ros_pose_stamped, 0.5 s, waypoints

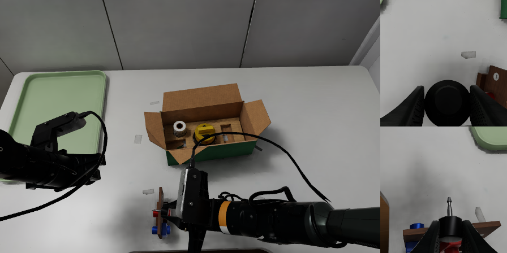R 151 39 121, 21 80 -56, 98 -15 16, 16. L 219 205 154, 22 -32 -92, 14 -92 35, 32. Camera -1 -2 698, 53 -1 -85, -2 -100 0
right_pose: {position: {x: 0.1511, y: 0.0391, z: 0.1211}, orientation: {x: -0.645, y: -0.605, z: -0.395, w: 0.247}}
right_gripper: {position: 0.0162}
left_pose: {position: {x: 0.2194, y: 0.2045, z: 0.1538}, orientation: {x: 0.976, y: 0.089, z: 0.096, w: 0.173}}
left_gripper: {position: 0.0322}

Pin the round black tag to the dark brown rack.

right_pose: {position: {x: 0.2070, y: -0.0026, z: 0.0427}, orientation: {x: -0.579, y: -0.663, z: -0.412, w: 0.235}}
right_gripper: {position: 0.0000}
left_pose: {position: {x: 0.2143, y: 0.1433, z: 0.0889}, orientation: {x: 0.819, y: 0.488, z: -0.159, w: 0.256}}
left_gripper: {position: 0.0209}
